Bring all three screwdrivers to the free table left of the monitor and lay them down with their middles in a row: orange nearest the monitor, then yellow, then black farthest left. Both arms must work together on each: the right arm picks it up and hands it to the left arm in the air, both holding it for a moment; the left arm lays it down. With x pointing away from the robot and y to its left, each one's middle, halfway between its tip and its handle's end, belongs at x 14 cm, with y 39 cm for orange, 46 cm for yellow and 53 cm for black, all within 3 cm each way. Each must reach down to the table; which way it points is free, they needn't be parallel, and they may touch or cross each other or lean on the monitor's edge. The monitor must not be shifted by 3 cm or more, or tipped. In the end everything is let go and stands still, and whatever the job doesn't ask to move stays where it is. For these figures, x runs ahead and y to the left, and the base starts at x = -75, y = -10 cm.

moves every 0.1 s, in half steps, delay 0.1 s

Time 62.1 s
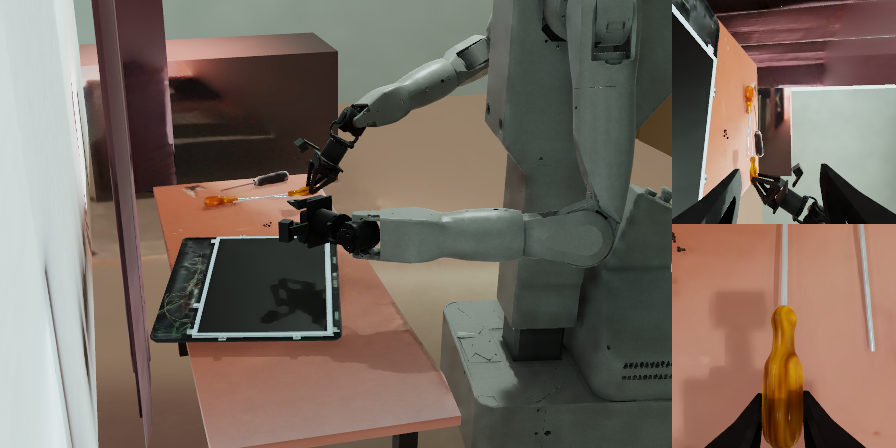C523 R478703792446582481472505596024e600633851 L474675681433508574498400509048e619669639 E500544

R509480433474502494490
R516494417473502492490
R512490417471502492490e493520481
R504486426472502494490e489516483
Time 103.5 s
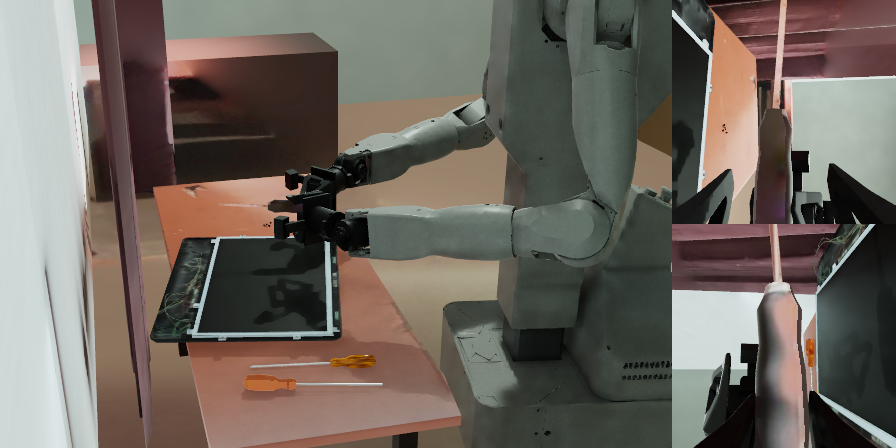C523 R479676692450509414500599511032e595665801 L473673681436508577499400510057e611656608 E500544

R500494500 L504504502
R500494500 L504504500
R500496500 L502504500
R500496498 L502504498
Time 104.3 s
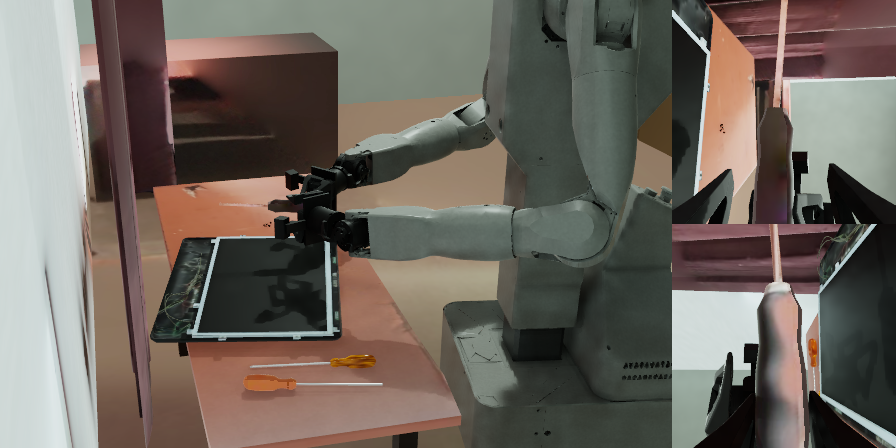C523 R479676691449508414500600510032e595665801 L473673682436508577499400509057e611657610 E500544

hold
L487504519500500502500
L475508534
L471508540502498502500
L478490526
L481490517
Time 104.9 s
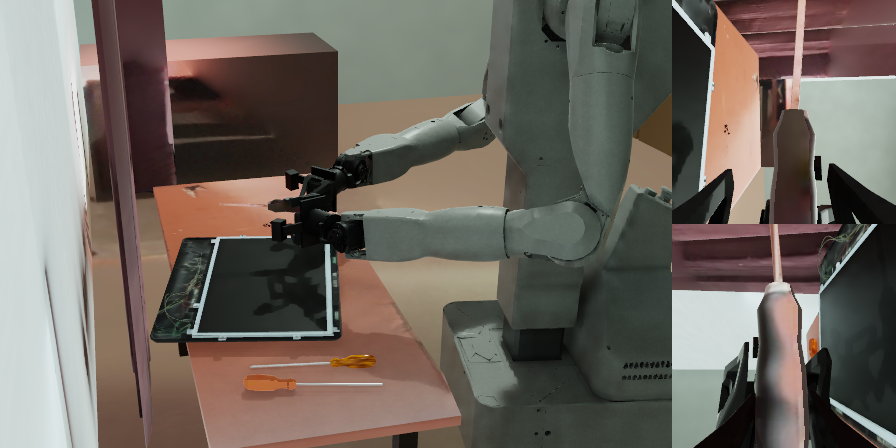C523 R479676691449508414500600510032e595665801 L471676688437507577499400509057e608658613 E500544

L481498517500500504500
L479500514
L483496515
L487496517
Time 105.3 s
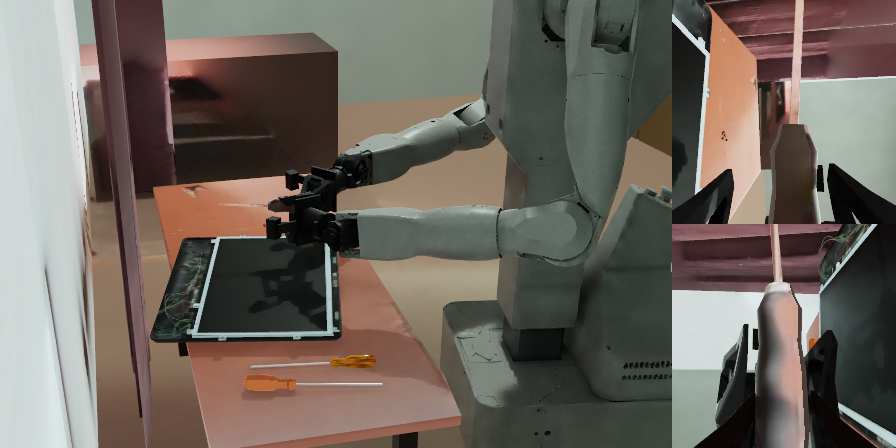C523 R479676691449508414500600510032e595665801 L468677690436508577500400510057e606659616 E500544

L487498515
L485498513
L485496513
L489494507
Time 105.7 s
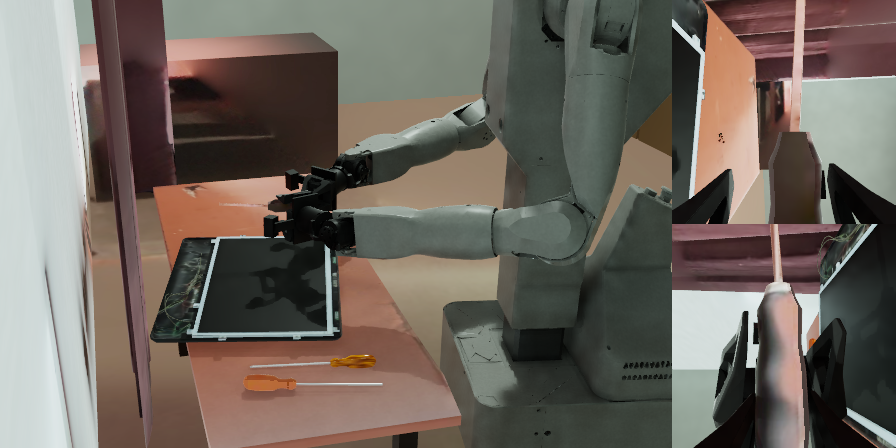C523 R479676691449508414500600510032e595665801 L467677692437507577500400510057e604660618 E500544

L492496503
L496498500
L496496500
L496496502
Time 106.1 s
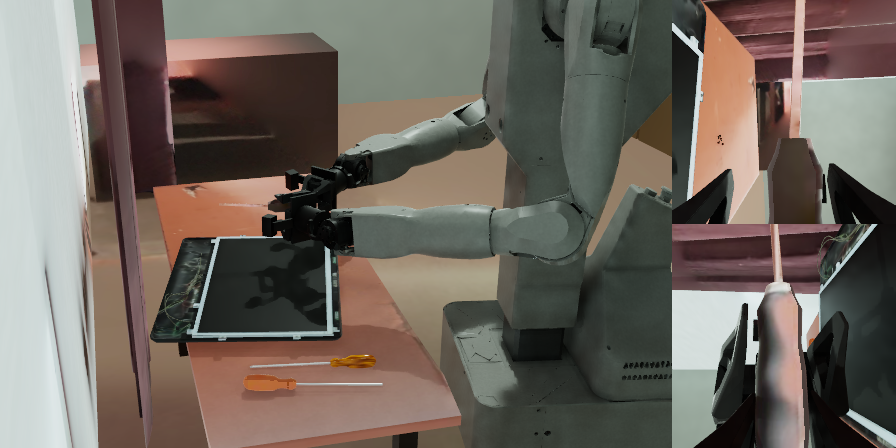C523 R479676691449508414500600510032e595665801 L466677693436507577500400510057e603660618 E500544

L496496500
L496496500
L498496500
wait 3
L500500500500500502460
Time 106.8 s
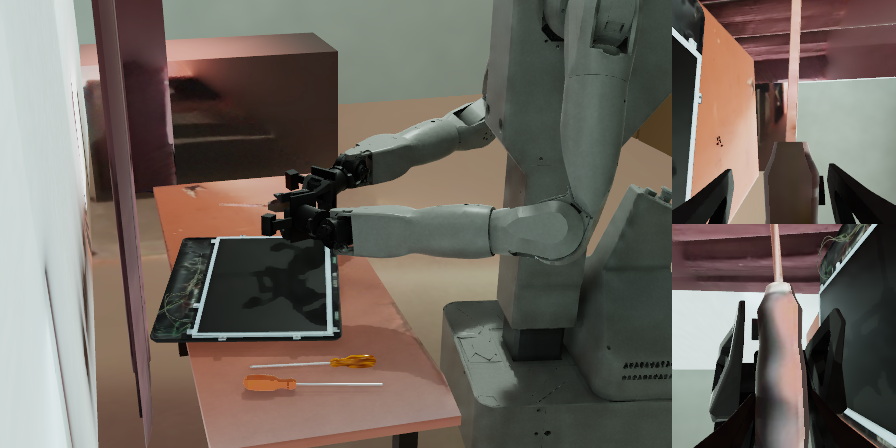C523 R479676691449508414500600510032e595665801 L466677693436507577501400510057e603660618 E500544

L500500500500500502460
L500502500500500500460
L500504500498500498470
L500504500500500498470
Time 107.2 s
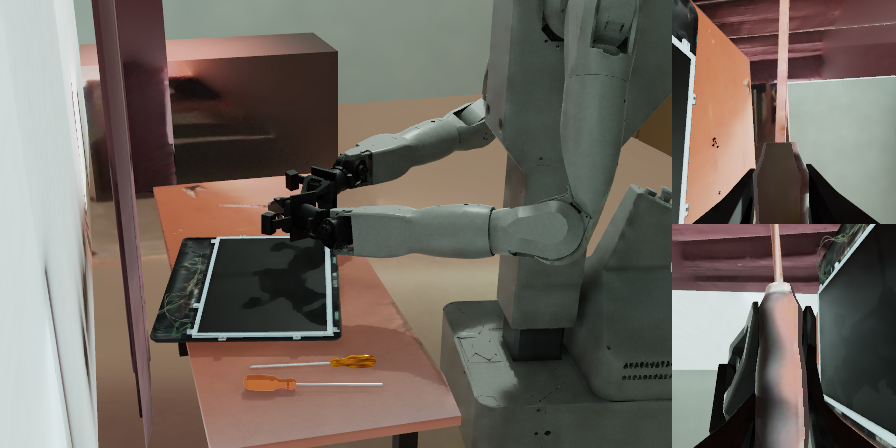C523 R479676691449509414500599510031e595665801 L465676693436505577502400509030e603660618 E500544

L500504500500500500471
hold
hold
hold
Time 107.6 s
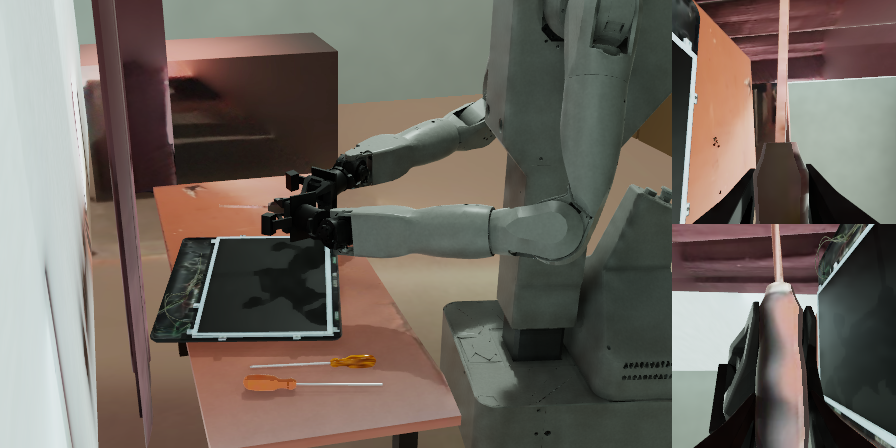C523 R479677691449509414500599510031e595665801 L465676693436506577502400509030e603660619 E500544

hold
R500498500500500500532
R500498500500500500532
R500498500500500500529
R500508502502500498509 L500492500
R500508504 L500492502
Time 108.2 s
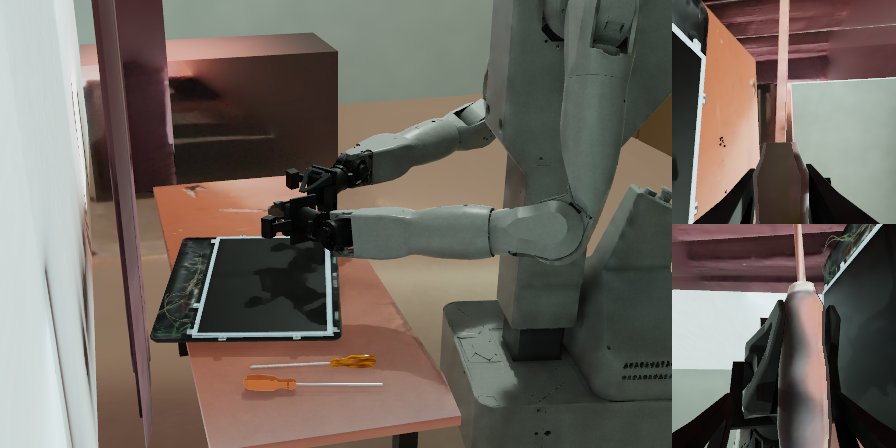C523 R479675691449507414499600509061e595665801 L465678693436507577501400510030e603660619 E500544

R500506502 L502494502
L502496500
R501502512506500500500 L506502470490500499490
R504502522510500501500 L513510441482500499490
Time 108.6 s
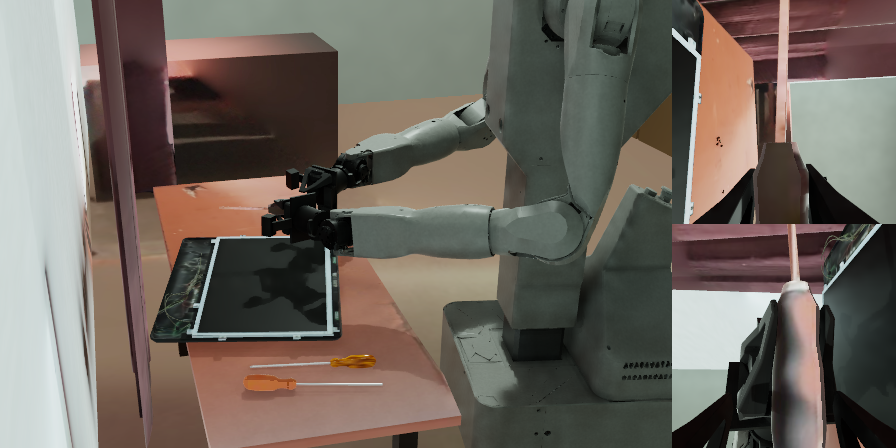C523 R479676691449508414500600510062e595665802 L466677693436507577501401510030e604659617 E500544

R506500527510500501500 L514512419476500498490
R504500524508500501500 L509514435482498499490
R506504523508500501500 L512514443482500499490
R508504523510500501500 L517512441482502499490
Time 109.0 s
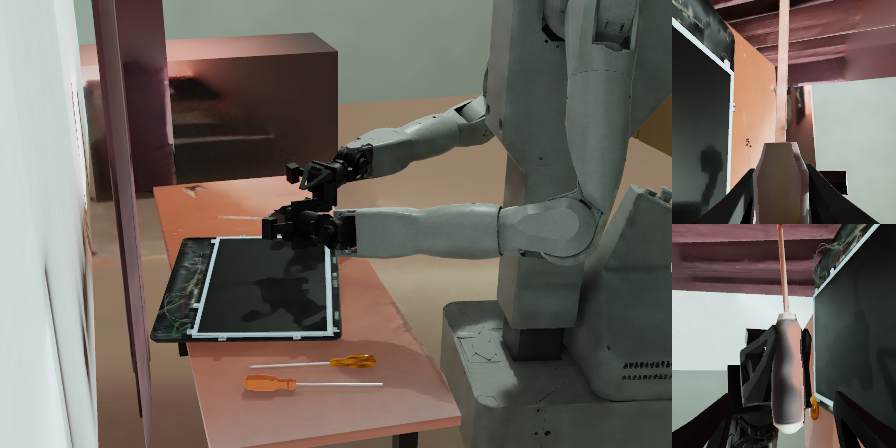C523 R479675695449513415499599515062e596663805 L467678680435517574501403524030e606655608 E500544

R510504527510500501500 L521514429478502496490e523478458
R506504521508500501500 L513514439482498497490e518484469
R504504522508500501500 L513514441484498499490
R506504523510500501500 L518516443480502498490
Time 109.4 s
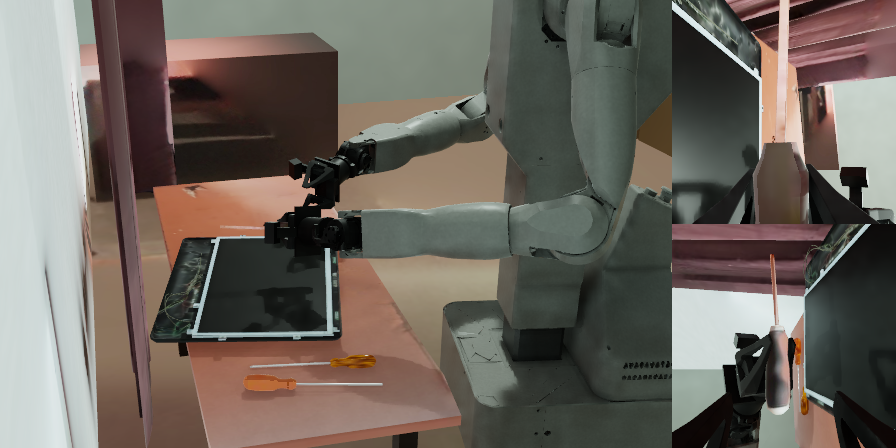C523 R481675699449517416499598520062e596662809 L469680669436526572500406534030e609652603 E500544

R508502529512500503500 L520516427478502498490
R506504523508500503500 L513512441484500497490
R506504523508500501500 L511510437482498497490
R506504525510500501500 L515512435480500498490
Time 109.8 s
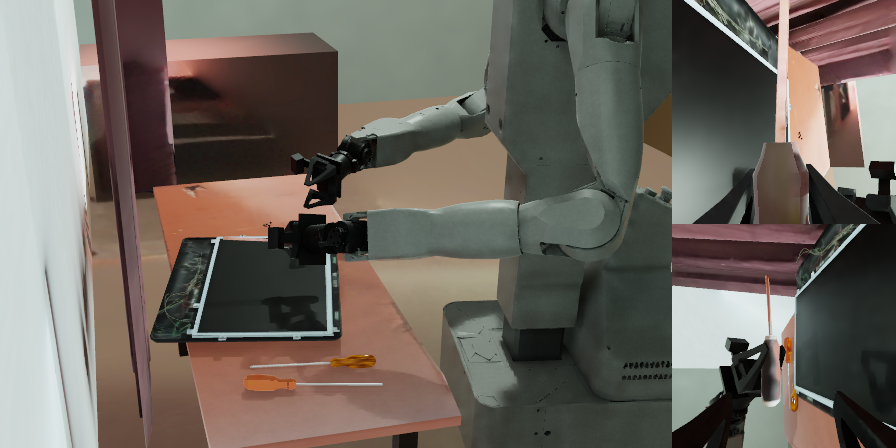C523 R482675703449521417498597525062e597661813 L472682658436535568499411545030e611647595 E500544

R508502527512500501500e513494517 L521516429476502498490
R504502522508500501500e511496511 L514514443482500497490
R507504519508500501500 L511510439482500497490
R510506521510498501500 L513508435482502499490
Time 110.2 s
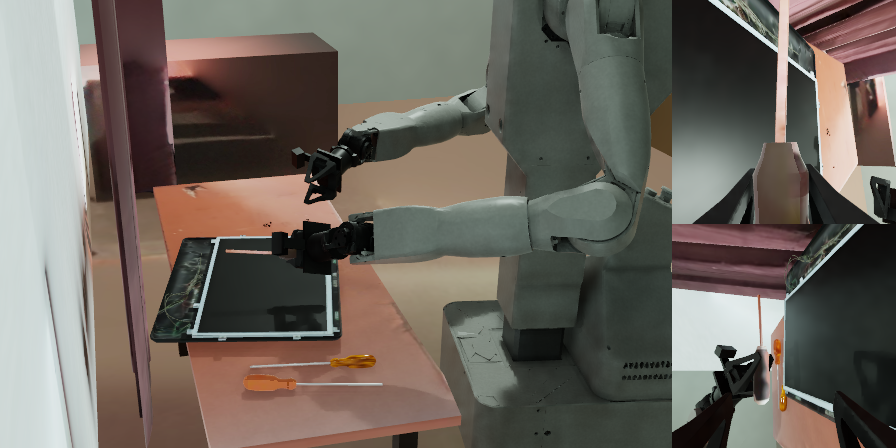C523 R482674708448526418498595531062e599660816 L475685646437545563498418557030e614641588 E500544

R512504527512500501500 L518514425478502498490
R506506521508500501500 L513510439482500499490
R506504521508500503500 L515510439482498499490
R506504525510500503500 L515512433480500498490
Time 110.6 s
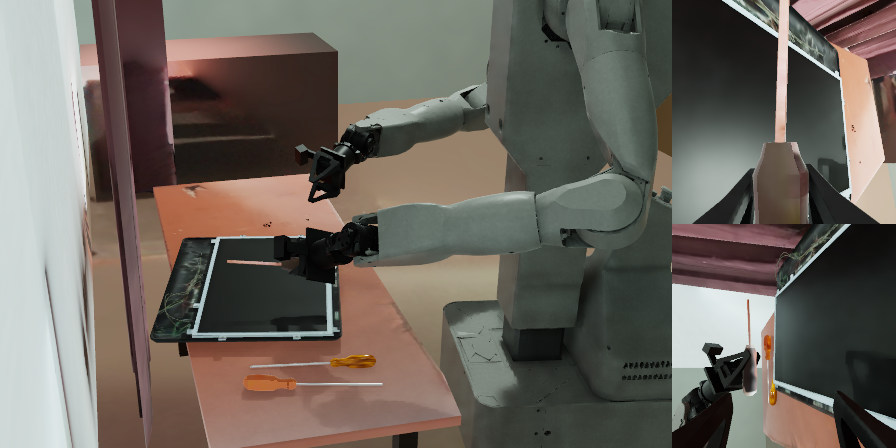C523 R484675711449530419498593536062e599658819 L477686636438552558498425566030e616636584 E500544

R508504531512500501500 L520516425478500496490
R504504522510500501500 L513510441484500497490
R504502520508500501500 L511508439482498499490
R508502523510500501500 L515512431480500498490
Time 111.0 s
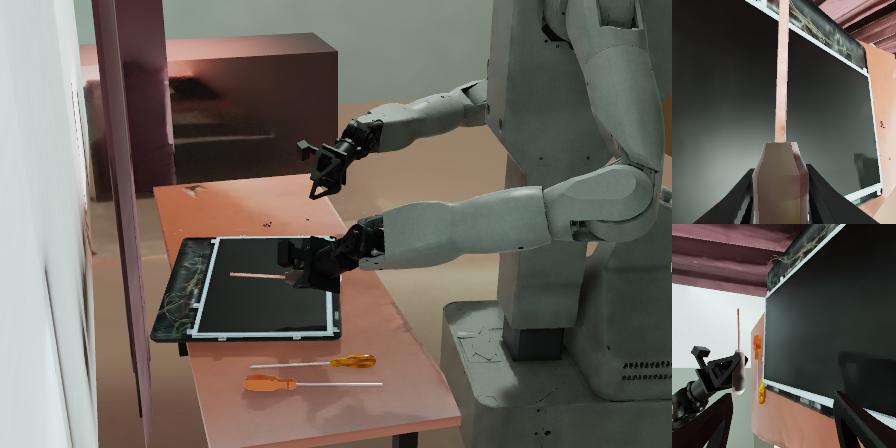C523 R484675715449535422497591542062e600656823 L480688623438560551498434575030e618630578 E500544

R510502529512500501500 L518516421476500496490
R504504522508500503500 L515512441482500497490
R504504522508500503500 L511508439482498499490
R508504525510500501500 L515510433480500498490
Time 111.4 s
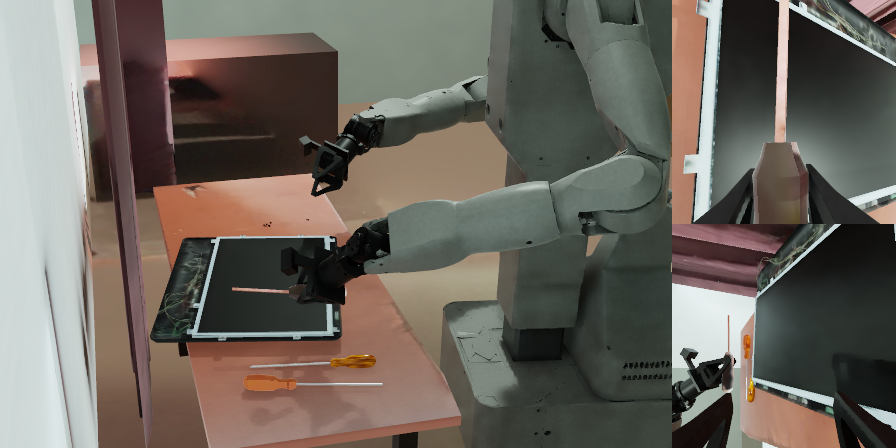C523 R485675720448539424497588547062e601654826 L482690613439566544497443582030e619626575 E500544

R510502527512498501500 L518514421478500496490
R504502522510498501500 L513510439484498497490
R504502522508500501500e507494509 L511506439482498499490
R506502523510500503500e511494511 L515510435480500498490
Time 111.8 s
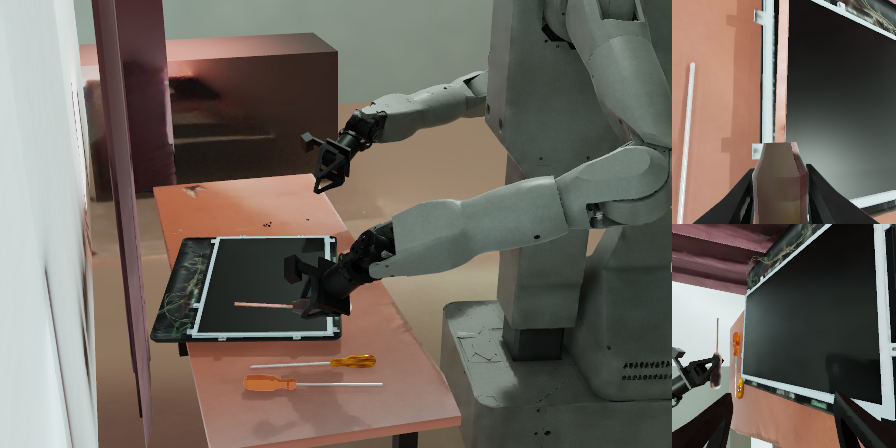C523 R486676724449543426496585552062e601652830 L484692602440572536497453588030e620621572 E500544

R510504527512500503500 L518514421476500498490
R509506517508500501500 L513510437484500499490
R506504521508500501500 L513506437484498499490
R506504525510500501500 L513508433480500498490
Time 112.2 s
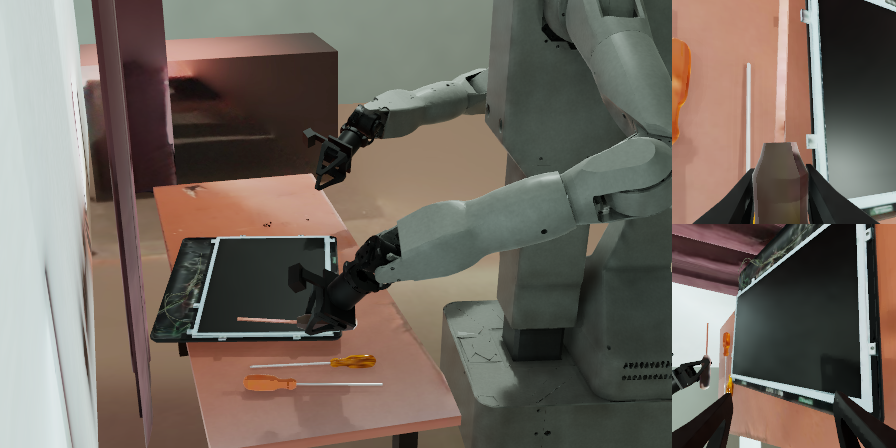C523 R487676728448547429496582557062e603650833 L487694590440576527497465594030e622616569 E500544

R508502529512498501500 L518514421476500496490
R504502522510500501500 L513508437482498499490
R506502521508500501500 L511504441484498499490
R508502525510500501500 L513506433480500498490
